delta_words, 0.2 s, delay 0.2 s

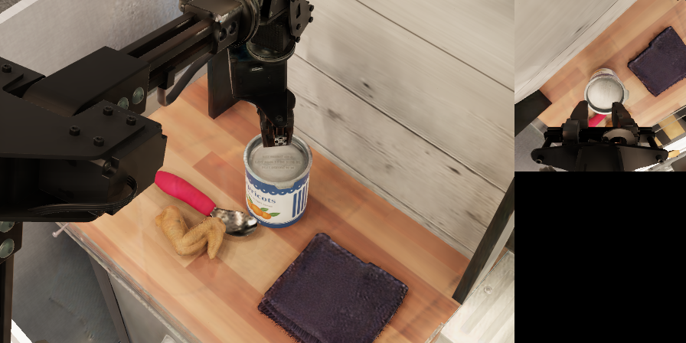R 14 513 438, 2 100 2, 13 1 -99, 28. Camera 638, 0 80 60, 100 0 0

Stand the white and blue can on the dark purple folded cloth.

R right 2 down 20 away 25 tipnear 2 cw 1 tipleft 2 close 1
